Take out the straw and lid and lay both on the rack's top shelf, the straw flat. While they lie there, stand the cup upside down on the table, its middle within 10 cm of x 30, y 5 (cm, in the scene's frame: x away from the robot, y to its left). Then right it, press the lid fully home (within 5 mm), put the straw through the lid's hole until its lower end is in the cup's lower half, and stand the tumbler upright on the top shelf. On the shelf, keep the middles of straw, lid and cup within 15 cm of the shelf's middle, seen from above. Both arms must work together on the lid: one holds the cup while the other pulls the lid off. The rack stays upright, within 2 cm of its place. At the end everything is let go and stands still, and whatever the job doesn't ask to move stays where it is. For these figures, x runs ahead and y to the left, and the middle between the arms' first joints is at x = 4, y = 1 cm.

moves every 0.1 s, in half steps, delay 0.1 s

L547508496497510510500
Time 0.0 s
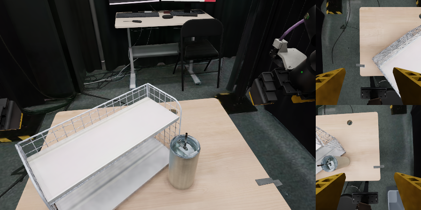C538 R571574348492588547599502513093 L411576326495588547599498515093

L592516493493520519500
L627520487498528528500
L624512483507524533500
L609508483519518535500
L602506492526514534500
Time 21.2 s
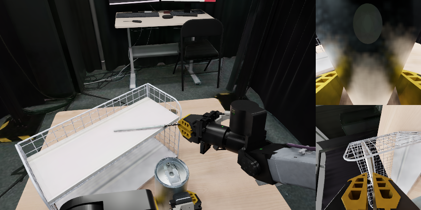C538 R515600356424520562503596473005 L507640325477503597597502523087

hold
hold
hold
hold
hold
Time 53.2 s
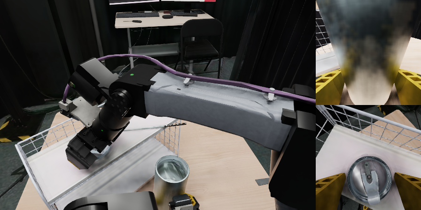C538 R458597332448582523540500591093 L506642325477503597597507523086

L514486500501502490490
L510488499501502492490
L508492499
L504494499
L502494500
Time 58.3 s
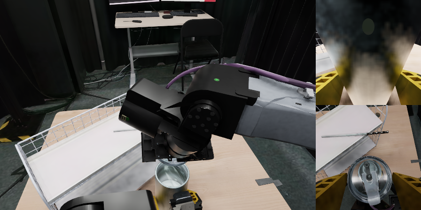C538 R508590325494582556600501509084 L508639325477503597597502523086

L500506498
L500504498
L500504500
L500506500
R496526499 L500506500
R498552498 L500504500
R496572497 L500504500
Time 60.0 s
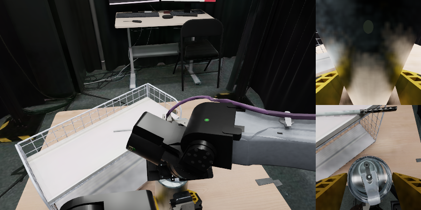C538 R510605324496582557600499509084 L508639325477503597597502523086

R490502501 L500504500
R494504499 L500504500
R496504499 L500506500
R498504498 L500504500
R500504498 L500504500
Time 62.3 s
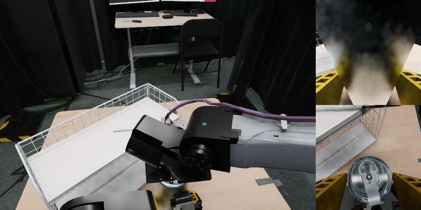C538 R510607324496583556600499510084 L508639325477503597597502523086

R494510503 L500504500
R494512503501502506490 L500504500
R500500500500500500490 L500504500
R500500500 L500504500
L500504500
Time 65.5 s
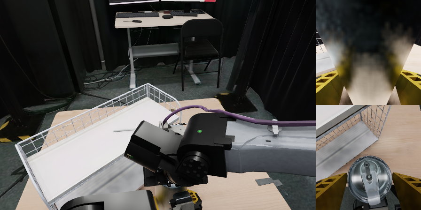C538 R508610324494583556599500511085 L508639325477503597597501523086

R502496500500500500508 L502504500
R502496500 L502504500
R505462497497504504500 L502504500
R507430495495506507500 L502504500
R510420503487518524495
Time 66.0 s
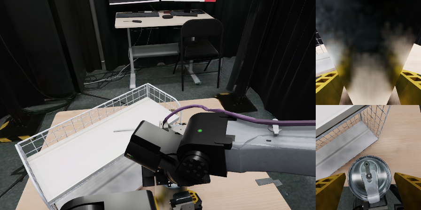C538 R508609324494583556599500511093 L508639325477503597597502523086

R516432514479528537495 L500504500
R529458520471536547492 L500504500
R531464521470540556494 L500504500
R520462519473538565492 L502504500
R514468518474536569495 L502504500
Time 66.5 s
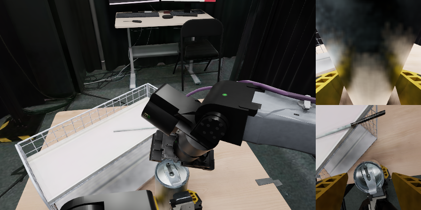C538 R512601328486588546598520492082 L508639325477503597597502523086

R505474521478532572492
R500476526482530574494 L502504500
R494468529485528579491 L500504500
R491460533491526581494 L500504500
R491454537494524584491 L502504500
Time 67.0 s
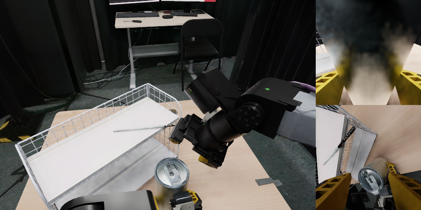C538 R518600333464585539580549466068 L508639325477503597597502523086

R490450541500520585493 L502504500
R492444545506514588489 L500504500
R491438547510510588493 L500504500
R493430552518502589489 L500504500
R495422554524496590492 L502504500
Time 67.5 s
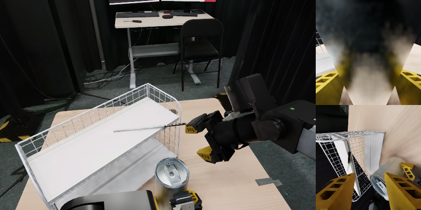C538 R523601341439566543545574450052 L508639325477503597597502523086

R498416556530484587486 L500504500
R502408555539474586490 L500504500
R495414538538472564495 L500504500
R488426514531474541500 L502504500
R482428496527480524500 L500504500
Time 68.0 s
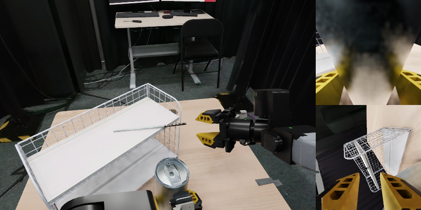C538 R526597352416530546508590456037 L508639325477503597597502523086

R489442494522486515500
R493456495517490510500 L500504500
R496462497513494508500 L500504500
R496470497511496506500
R500476500510498503500
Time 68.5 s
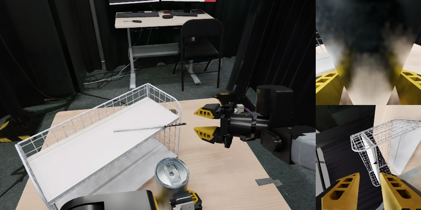C538 R524593351412523542506592462037 L508639325477503597597502523086

R500482500508500503500 L502504500
R502486500 L502504500
R504490501 L502504500
R504496501 L502504500
hold
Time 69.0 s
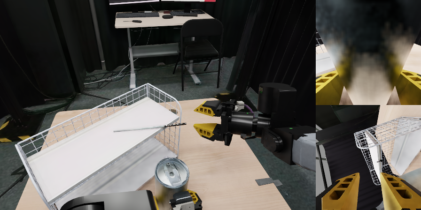C538 R524590351411519542504594466037 L508639325477503597597502523086

R502504502
L500504500
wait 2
L500504500
hold
L502504500
L500504500
L500504500
L502504500
R492528503498500498532 L502504500
R483552506498500498532
R485552506498500500516
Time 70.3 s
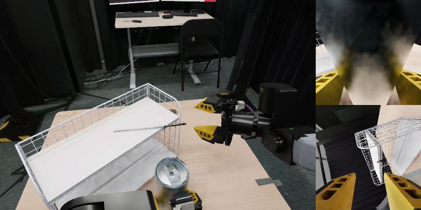C538 R524590351412519543504594467060 L508639325477503597597502523086

R489538507 L500504500
R484510512
R475498517
R467506520 L500504500
R466508524
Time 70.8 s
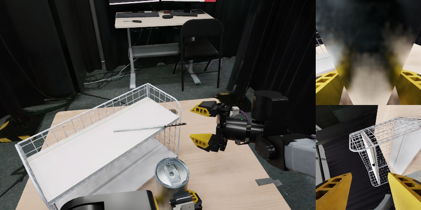C538 R521596351411519542504594465068 L508639325477503597597502523086

R468502526 L502504500
R468498528 L502504500
R474502527504504499500
R478508525506504499500
R487504522506504499462 L500504500
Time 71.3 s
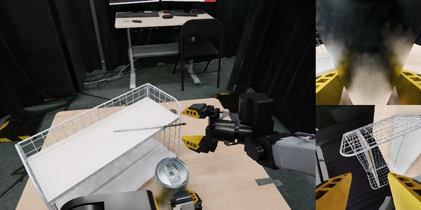C538 R516599353411521541505593463068 L508639325477503597597502523086

R490498517504504501462 L500504500
R492496513504504501481 L502504500
R493498509
R491500509
R493502507
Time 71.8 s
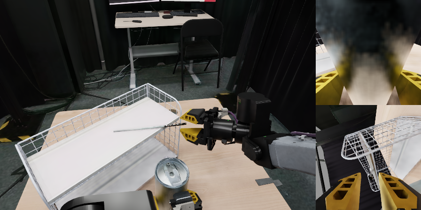C538 R516599355412520543504594465031 L508639325477503597597502523086

R493504505
R497502506 L500504500
R497498504
R500498502 L500504500
R500496502 L502504500
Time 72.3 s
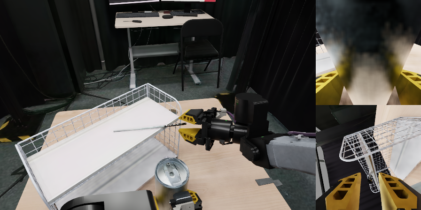C538 R515600356412520543504594465031 L508639325477503597597502523086

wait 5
L500504500
hold
hold
L502504500
R500500500498498500470
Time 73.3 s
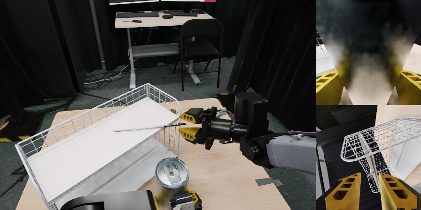C538 R515599356412520544504594466031 L508639325477503597597502523086

R500500498498498500470
R500502498498498500490
R501506496
R501506496
R501504496
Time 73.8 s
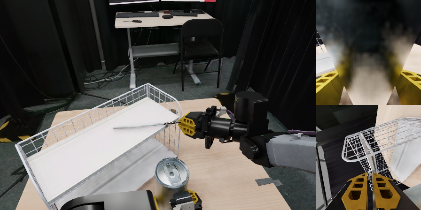C538 R515599356412520544504594466005 L508639325477503597597502523086

R499504496
R499504496
R499502496
hold
R505462495
R511424491502500498496 L500504500
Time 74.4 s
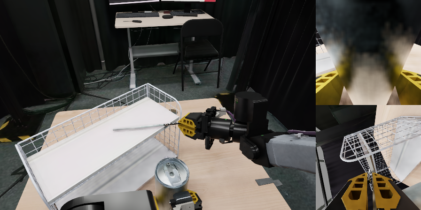C538 R515599356412521543504593464005 L508639325477503597597502523086

R516392474516492488496 L500504500
R520380454530486476496
R521406436535478465496
R520442426534474456496 L500504500
R523470422535474450496 L500480500495508503490
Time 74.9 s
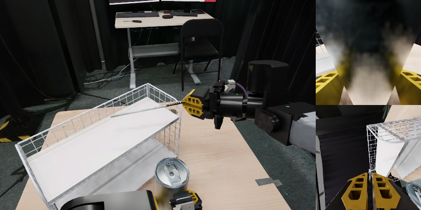C538 R516576351411522540515597481005 L508639325477503597597502523086

R527476423537476449496 L498458500491514507490
R531468424544478447496 L494452497486528514490
R534462426548482446496 L500446498481538522490
R538464431550484444496 L506446499485544522490
R541468435550488442496 L514444502489548521490
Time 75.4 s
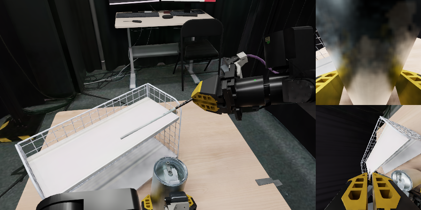C538 R520565340414536535542590511005 L504638323488509599598515511086

R543472437549486440496 L514444504496550518490
R543474439549486438496 L516442504500552516490
R546474442547486438496 L516438504508552517490
R546478446545484438496 L518436502514552516490
R547482450543482435496 L522438503515540506490
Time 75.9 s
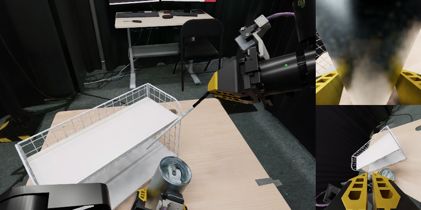C538 R525552329423548541563564543005 L501637323513517598593533482086

R546486456539480435496 L524438501514526498490
R535516466530484444496 L524440503513516492490
R523546479521488452496 L522442503512510486490
R517554490509496467496 L518442504511508481490
R516542502505502477496 L516442504509506479490
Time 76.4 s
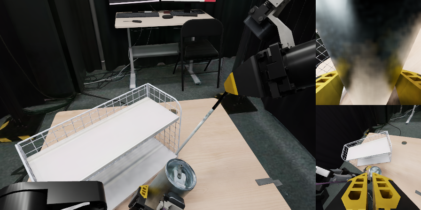C538 R529548321432559543569533564005 L502636323523518596586543472086

R518522502506506487496 L516444504509504479490
R514514500505504491496 L513446506509502477490
R512514500503504492496 L507456507509498481490
R512514500503504492496 L505466505506498483490
R510510499503504494496 L503476505504498486490
